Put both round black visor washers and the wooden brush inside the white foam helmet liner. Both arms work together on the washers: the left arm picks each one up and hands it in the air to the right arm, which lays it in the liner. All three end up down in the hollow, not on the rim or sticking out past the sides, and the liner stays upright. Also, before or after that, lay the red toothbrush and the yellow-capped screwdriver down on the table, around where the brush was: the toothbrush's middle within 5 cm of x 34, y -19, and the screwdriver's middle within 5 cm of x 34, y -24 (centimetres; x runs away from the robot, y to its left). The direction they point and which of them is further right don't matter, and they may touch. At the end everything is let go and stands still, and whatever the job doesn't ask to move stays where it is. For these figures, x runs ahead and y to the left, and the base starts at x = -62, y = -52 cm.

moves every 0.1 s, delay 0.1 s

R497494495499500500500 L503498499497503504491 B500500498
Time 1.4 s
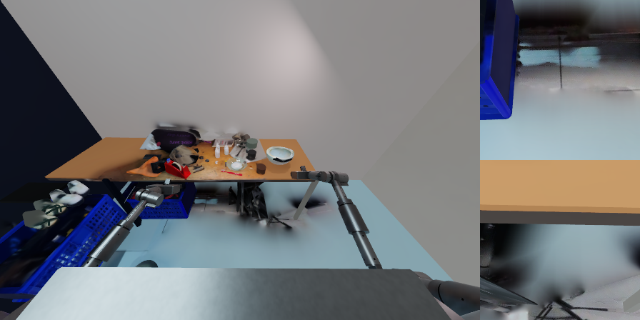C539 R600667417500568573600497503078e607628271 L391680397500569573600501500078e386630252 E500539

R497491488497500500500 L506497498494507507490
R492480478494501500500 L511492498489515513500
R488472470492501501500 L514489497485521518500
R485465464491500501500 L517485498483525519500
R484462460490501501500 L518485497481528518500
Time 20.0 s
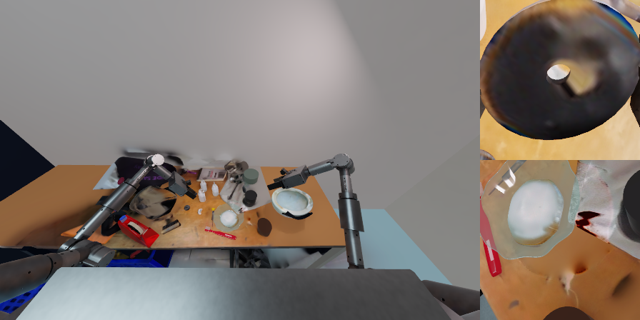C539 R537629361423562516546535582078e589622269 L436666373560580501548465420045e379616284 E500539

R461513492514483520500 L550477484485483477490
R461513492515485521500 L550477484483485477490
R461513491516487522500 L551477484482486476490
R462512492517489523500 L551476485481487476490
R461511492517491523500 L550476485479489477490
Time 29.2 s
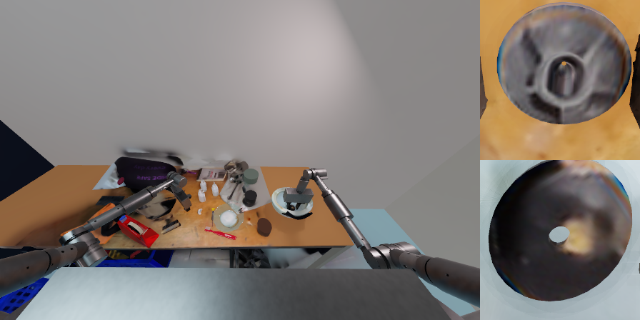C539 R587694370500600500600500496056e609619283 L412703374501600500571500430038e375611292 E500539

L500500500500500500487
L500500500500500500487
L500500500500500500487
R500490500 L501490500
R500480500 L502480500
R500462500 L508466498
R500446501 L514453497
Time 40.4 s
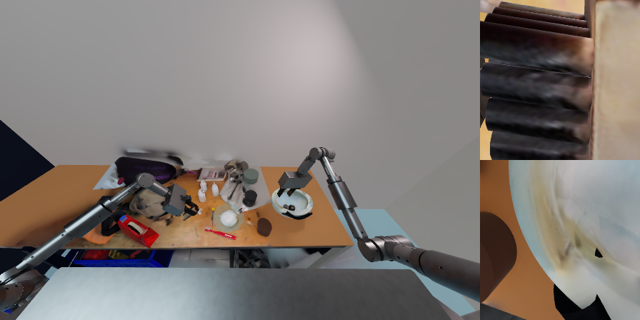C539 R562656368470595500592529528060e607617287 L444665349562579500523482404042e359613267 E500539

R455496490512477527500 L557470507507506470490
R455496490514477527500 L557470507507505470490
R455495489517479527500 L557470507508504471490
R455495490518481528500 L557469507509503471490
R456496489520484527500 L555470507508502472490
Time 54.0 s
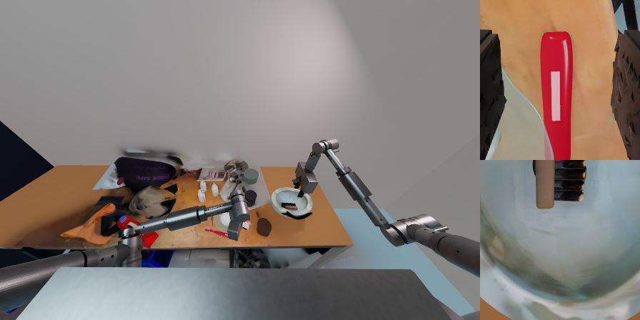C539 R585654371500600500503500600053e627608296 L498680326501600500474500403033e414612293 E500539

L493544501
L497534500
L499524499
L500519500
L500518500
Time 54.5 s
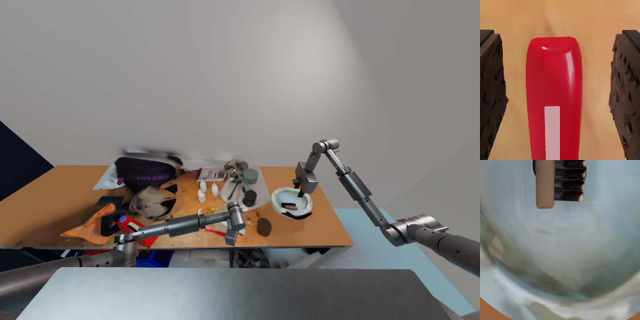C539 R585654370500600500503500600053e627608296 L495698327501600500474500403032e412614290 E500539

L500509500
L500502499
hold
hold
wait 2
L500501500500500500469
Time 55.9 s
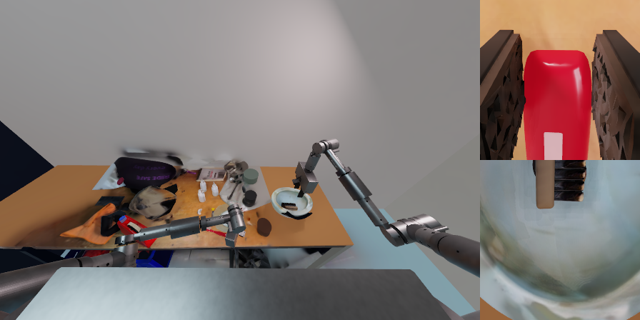C539 R585654370500600500503500600053e627608296 L495701326501600500474500403020e412615289 E500539

L495474490500492500490
L495464493500483500490
L486469501500479500490
L475476509500477500490
L458488519500475500490
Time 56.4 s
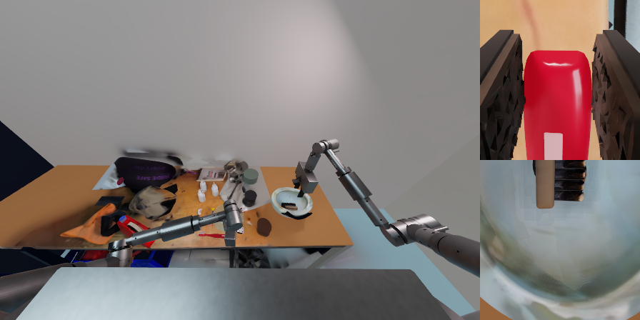C539 R585654371500600500503500600053e627608296 L491688324501600500499500400020e407617286 E500539

L447497526500473500490
L441501529500471500490
L442501529500471500490
L441501529499471500490
L441501529500471500490
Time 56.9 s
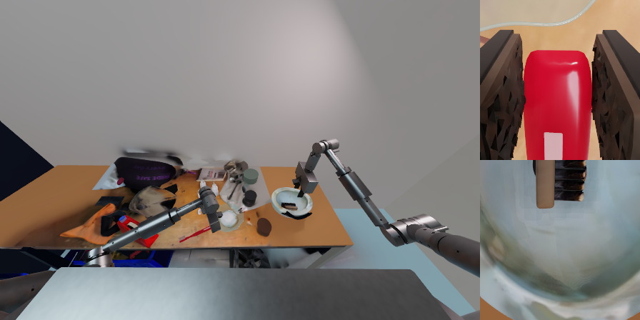C539 R585654371500600500503500600053e627608296 L460686340501600500553500415020e392619280 E500539

L441501529500471500490
L442501528500471500490
L442500529500471500490
L442500529500471500490
L444502529500471500490
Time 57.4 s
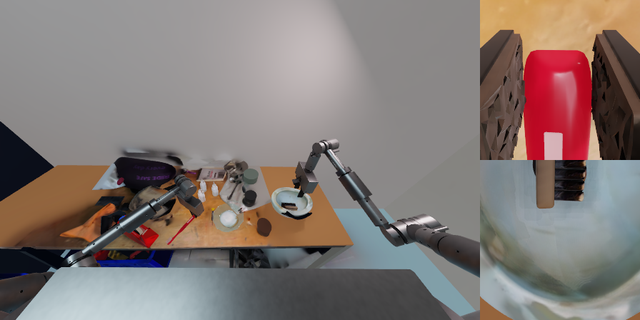C539 R585654371500600500503500600053e627608296 L433686354501600501587499451020e383619278 E500539

L446505528500471500490
L461517521500480500490
L475529513500489500490
L488529506500496500490
L496525502
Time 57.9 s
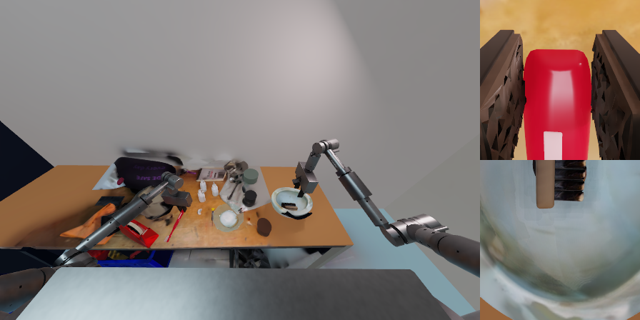C539 R585654371500600500503500600053e627608296 L412695364501600501599500486020e379618279 E500539

L499519500
L500515499
L500507500
hold
hold
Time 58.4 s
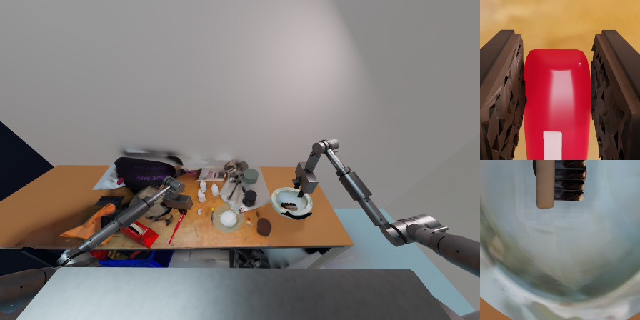C539 R585654371500600500503500600053e627608296 L411702365501600501599499486020e379618279 E500539

hold
L500500500499500500540
L500500500499500500540
L500500501500500500530
L500500500500500500506
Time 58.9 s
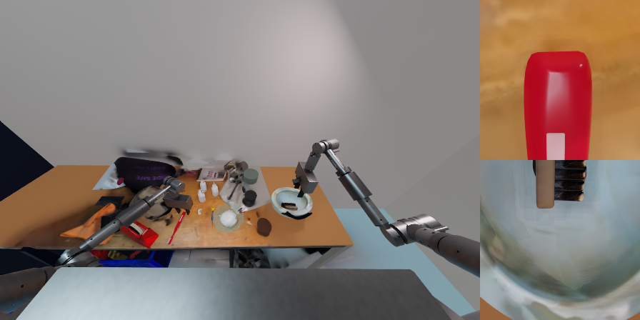C539 R585654371500600500503500600053e627608296 L411702365500600501599500486057e380618279 E500539

hold
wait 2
L500490500
L500479500
L506462502
L510449503
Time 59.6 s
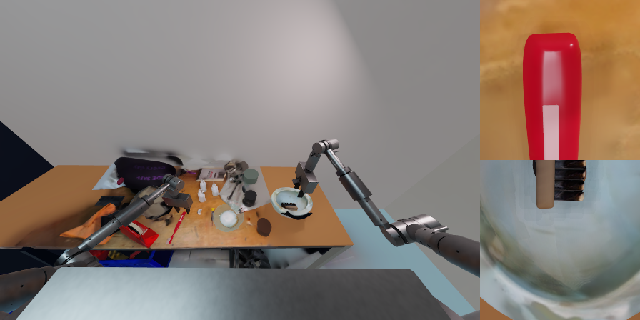C539 R585654371500600500503500600053e627608297 L412694364500600500599500485060e381617281 E500539

L529454509501495500500
L546464514501491500500
L561475518500491500500
L566482519500491500500
L566484519500492499500
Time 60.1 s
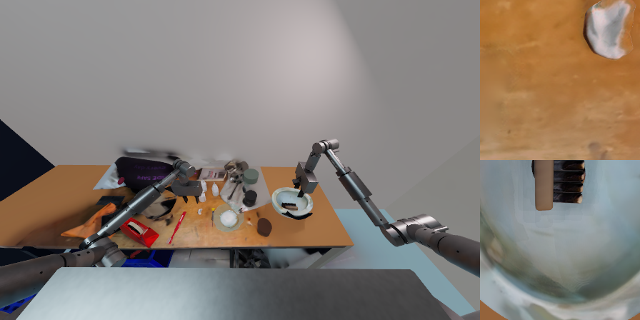C539 R585654371500600500503500600053e627608296 L432677371500600500600500499060e391615290 E500539

L562485518500492499500
L546489513501494500500
L531492509501497500500
L515496505
L505498502
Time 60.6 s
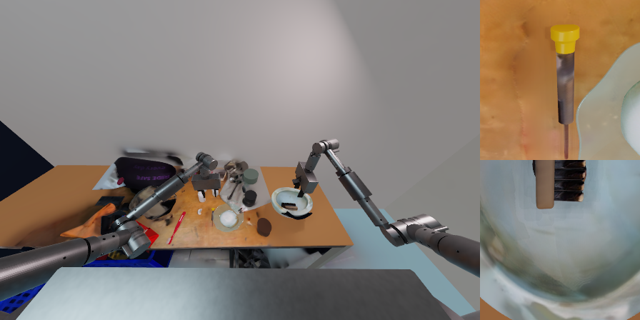C539 R585654370500600500503500600053e627608296 L456672377501600500600499509060e407610301 E500539

hold
hold
hold
L500508495500499500465
L501515491500499500465
L501531484500499500483
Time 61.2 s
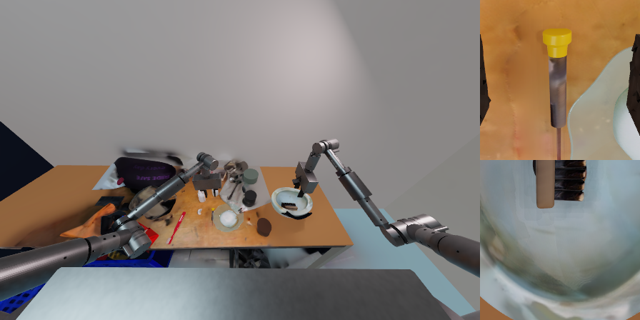C539 R585654370500600500503500600053e627608296 L456674376501600501599499510030e408611299 E500539

L502543480
L501546484
L500544491
L500534497
L500526498
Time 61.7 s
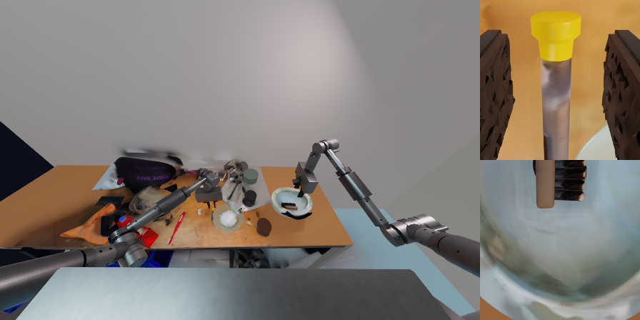C539 R585654371500600500503500600053e627608296 L457696370501600501599499512027e408614293 E500539

L500520500
L500517500
L500509500
L500503500
hold
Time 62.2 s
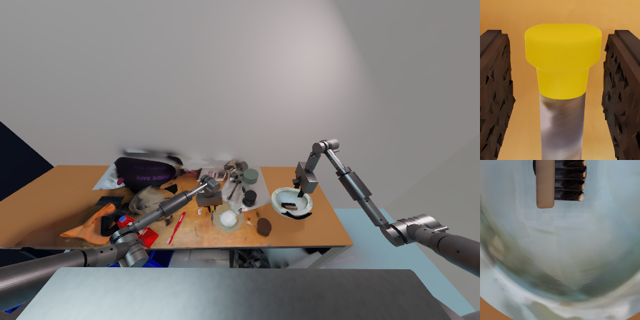C539 R585654371500600500503500600053e627608296 L457703370501600501599499512027e409614293 E500539

hold
hold
L500499500500499500474
L500500500500499500474
L500500500500500500489
L500500500500500500489
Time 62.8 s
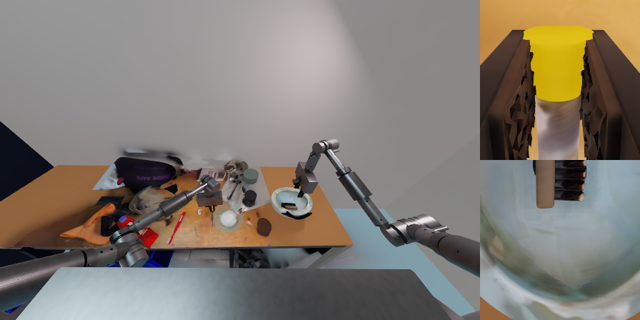C539 R585654371500600500503500600053e627608296 L457703370501600501599499512013e408614293 E500539

L500500500500500500489
L496494499
L492488499
L491478499500502500490
L492470498499504500490
L485472494500506500490
L479476491500508500490
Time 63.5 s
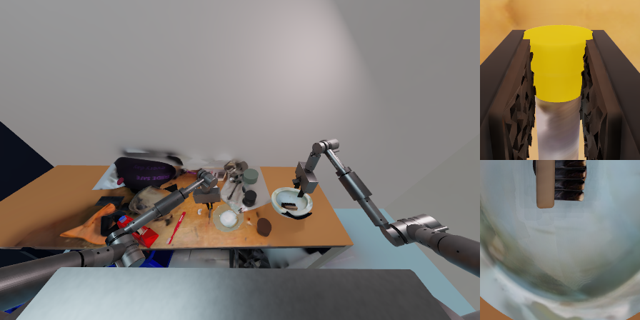C539 R585654370500600500503500600053e627608296 L454692369501600501600499507013e404615291 E500539

L461488482500508501490
L450496477500508500490
L446504474499509500490
L448508475500509500490
L462520481500506500490
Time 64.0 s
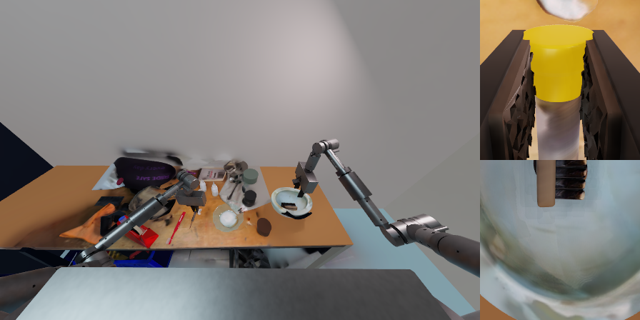C539 R585654371500600500503500600053e627608297 L432688359501600501600499490013e389619280 E500539

L475531487
L488528494
L496521497
L499516499
L500513500
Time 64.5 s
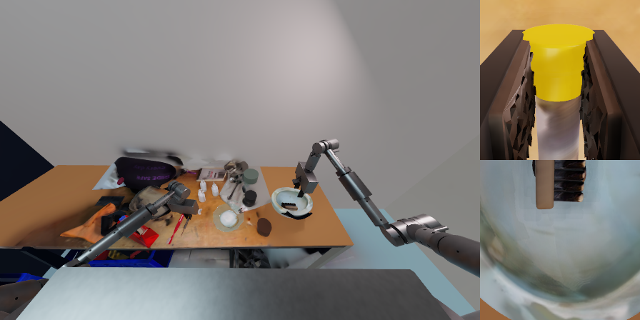C539 R585654371500600500503500600053e627608296 L423700355501600501599499487013e383621273 E500539

L500507500
hold
hold
hold
L500500500500501500526
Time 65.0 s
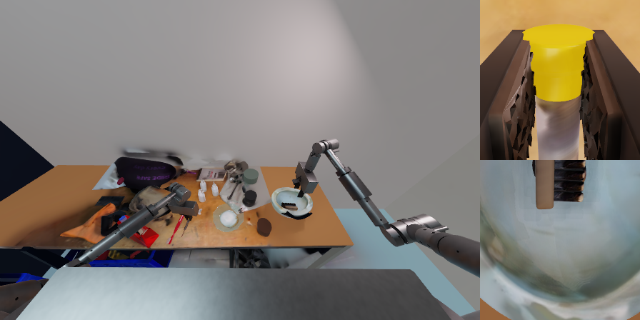C539 R585654371500600500503500600053e627608296 L423702355501600500599499487013e383621273 E500539

L500500500500501501526
L500500500500500500515
hold
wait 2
L500489500
L500478500
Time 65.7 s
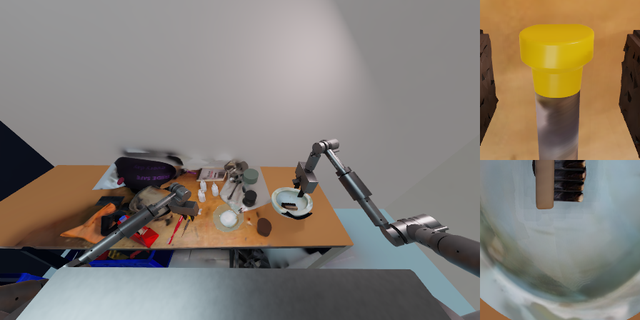C539 R585654371500600500503500600053e627608296 L423701354501600500599499486038e383620273 E500539

L500459500
L500443500
L500437501
L500437501
L500453501
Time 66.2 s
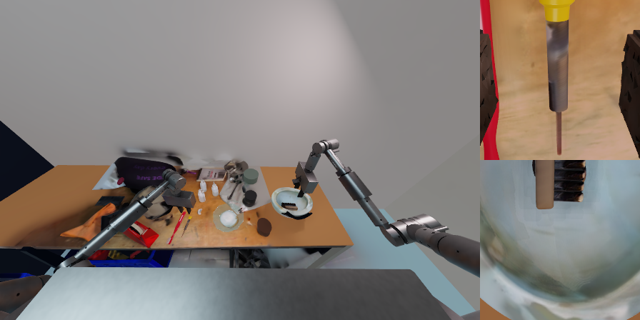C539 R585654371500600500503500600053e627608296 L423673354501600500599499486038e381619276 E500539

L500468502
L500485501
L500496501
hold
hold
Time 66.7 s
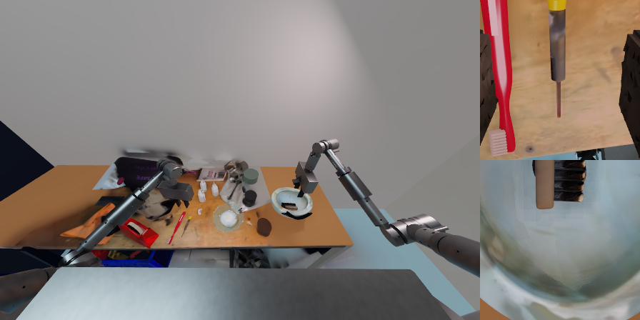C539 R585654371500600500503500600053e627608296 L423665355501600501599499486038e382618279 E500539

hold
hold
hold
hold
hold
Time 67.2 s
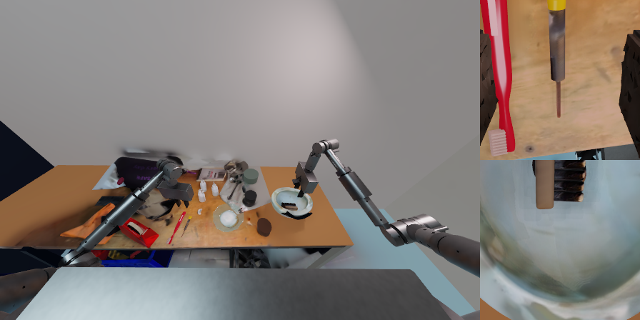C539 R585654371500600500503500600053e627608296 L423665355501600501599499486038e381618279 E500539

hold
hold
hold
hold
hold
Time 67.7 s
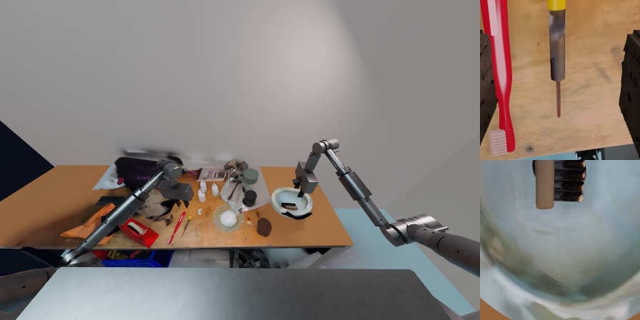C539 R585654371500600500503500600053e627608296 L423665355501600501599499486038e381618279 E500539

done
